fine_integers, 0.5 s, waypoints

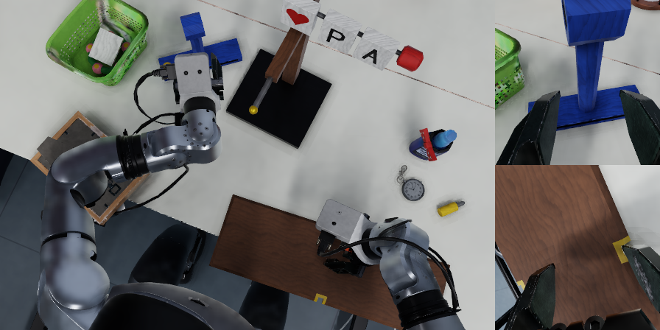R 202 -171 23, -19 36 -91, 96 -11 -24, 60. L 403 162 94, 82 43 -38, 46 -89 0, 46. Camera 133 -37 833, 18 7 -98, 37 -93 0
20249,-17097,2308,-20760,-17732,-1328,5991,40270,16231,9403,-23379,-5731,-15700,4566

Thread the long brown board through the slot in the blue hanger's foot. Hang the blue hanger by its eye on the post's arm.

21286,-17991,4980,-19590,-18488,-3873,4200,40270,16234,9401,-23373,-5741,-15713,4530
